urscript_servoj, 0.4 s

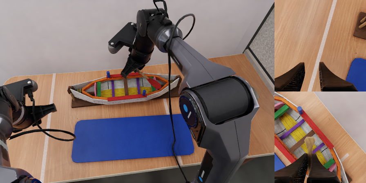R joints 13 104 -89 7 64 -37, 397 -40 158, 24 17 -96, 74 -67 7, 6. L joints 29 77 -48 1 47 10, 254 290 122, 30 16 -94, 32 -95 -6, 23. Camera -31 6 646, 56 -7 -83, -12 -99 0
servoj([0.2222, 1.8097, -1.5486, 0.1188, 1.1176, -0.6429]) # right
rq_move(239) # right
servoj([0.5069, 1.3428, -0.8355, 0.0186, 0.8119, 0.1681]) # left
rq_move(197) # left

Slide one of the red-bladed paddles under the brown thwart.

servoj([0.4250, 2.0169, -1.7324, 0.2189, 1.0304, -0.7535]) # right
rq_move(255) # right
rq_move(196) # left
